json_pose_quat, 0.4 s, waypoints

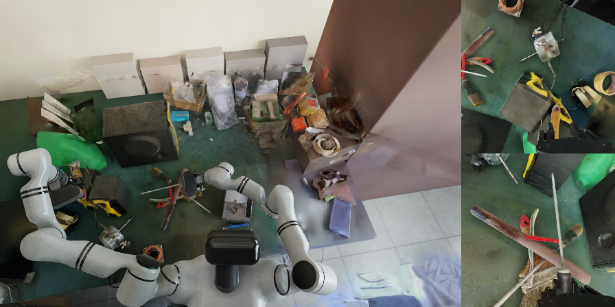R 431 165 85, 28 47 -84, 89 20 41, 23. L 316 556 275, 19 11 -98, -50 87 0, 35. Camera -98 2 1243, 51 -1 -86, 0 -100 1
{"right": {"position": [0.431, 0.165, 0.085], "rotation": [0.026, -0.565, -0.774, -0.283], "gripper": 0.023}, "left": {"position": [0.316, 0.556, 0.275], "rotation": [0.106, -0.257, 0.960, 0.028], "gripper": 0.035}}

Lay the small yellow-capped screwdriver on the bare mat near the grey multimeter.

{"right": {"position": [0.433, 0.150, 0.122], "rotation": [0.024, -0.565, -0.774, -0.285], "gripper": 0.000}}
